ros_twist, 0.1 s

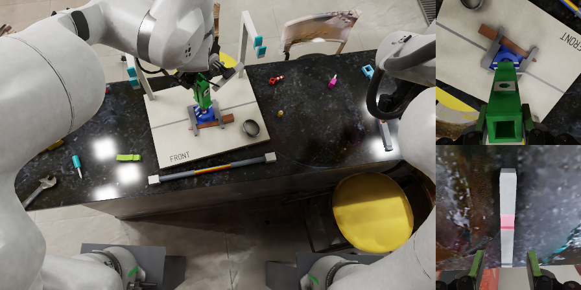R 467 -493 71, -28 -2 -96, 9 -100 0, 45. L 485 76 223, -1 -1 -100, -76 65 0, 33. Camera 75 5 917, 32 2 -95, 4 -100 -1

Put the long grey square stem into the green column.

right_twist: {linear: {x: 0.002, y: -0.002, z: -0.004}, angular: {x: 0.00, y: 0.00, z: 0.00}}
right_gripper: {position: 0.045}
left_twist: {linear: {x: 0.000, y: 0.001, z: -0.019}, angular: {x: 0.01, y: 0.00, z: 0.04}}
left_gripper: {position: 0.000}
